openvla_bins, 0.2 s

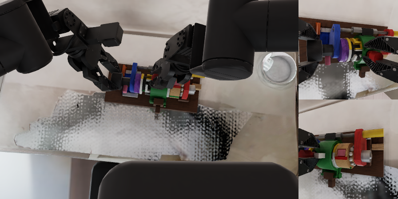R 16 -50 770, -34 16 93, -12 97 -22, 20. L -95 -53 818, 44 44 78, -13 90 -43, 44. Camera 855, 0 -21 -98

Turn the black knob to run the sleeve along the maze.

128 128 128 128 128 128 0 128 129 128 149 130 127 0
